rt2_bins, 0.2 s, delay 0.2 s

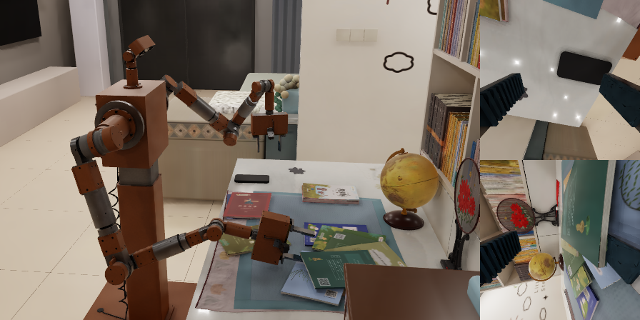R 631 -322 83, 98 3 -21, -21 4 -98, 88. L 468 411 153, 1 0 -100, -97 -26 -1, 88. Base. Head 0 52. Camera 584 -1724 877, -11 93 -34, 99 11 0

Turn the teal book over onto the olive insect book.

0 130 129 134 126 132 128 51 128 128 128 128 128 128 1 128 128 128 128 128
